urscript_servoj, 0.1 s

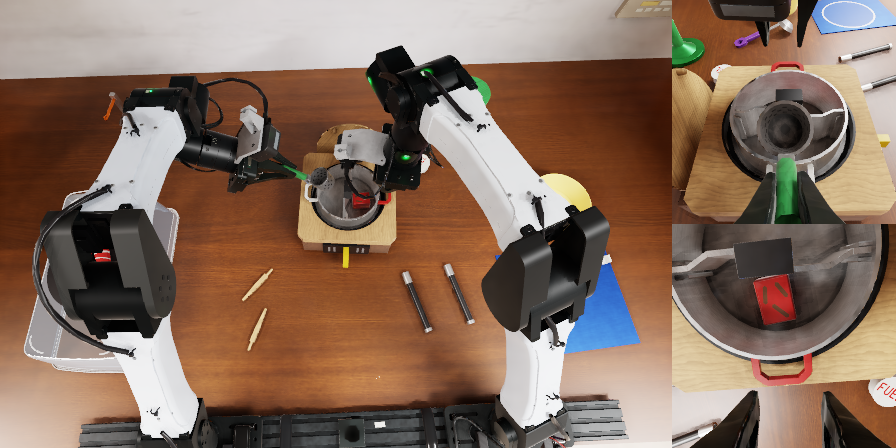R joints 21 125 119 -81 -5 -58, 400 -77 144, 2 11 -99, 98 -18 0, 32. L joints -1 126 105 -73 62 95, 411 92 169, -6 -88 -46, -100 7 -1, 11. Camera 67 26 796, 36 -1 -93, -4 -100 0
servoj([0.3752, 2.1768, 2.0713, -1.4176, -0.0951, -1.0091]) # right
rq_move(170) # right
servoj([-0.0140, 2.1953, 1.8384, -1.2799, 1.0740, 1.6525]) # left
rq_move(225) # left

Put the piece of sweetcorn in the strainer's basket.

servoj([0.2989, 2.0715, 1.9312, -1.3938, -0.0785, -0.9630]) # right
rq_move(159) # right
servoj([-0.0288, 2.2147, 1.7983, -1.2304, 1.0817, 1.6586]) # left
rq_move(255) # left
